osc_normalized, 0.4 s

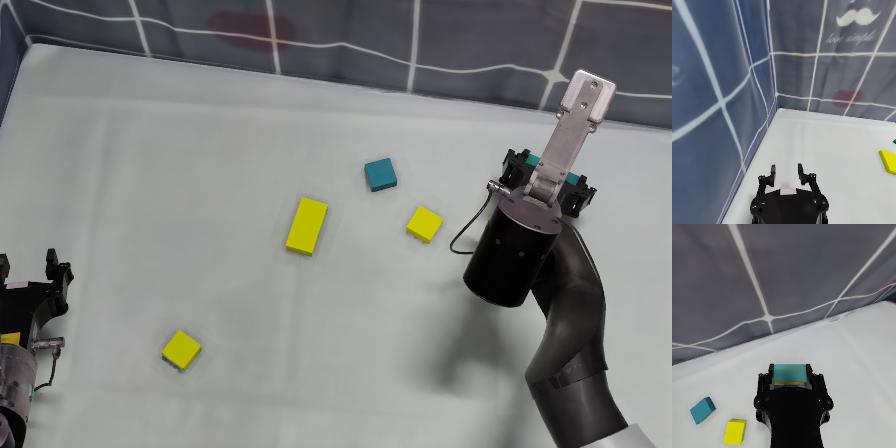R 613 -133 57, 67 -22 -71, -31 -95 -1, 59. L 406 383 89, 83 24 -50, 27 -96 0, 42. Camera 122 20 1068, 36 6 -93, 17 -99 0

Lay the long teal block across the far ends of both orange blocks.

[-0.017, 0.006, -0.097, 0.000, 0.000, 0.000, -0.38, 0.000, 0.000, 0.000, 0.000, 0.000, 0.000, -0.18]
